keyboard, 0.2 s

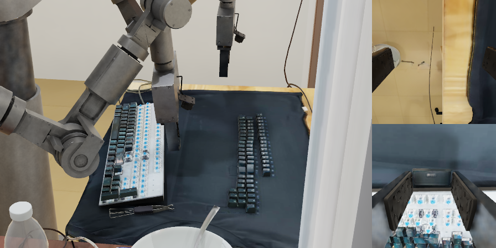R -27 641 1159, 10 99 5, -1 5 -100, 40. L 111 659 1630, -1 100 0, -11 0 -99, 94. Camera 713, 0 46 89, 100 0 0

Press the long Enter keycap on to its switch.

R> a44 r2 w5 q1 l2 x4 L> x1
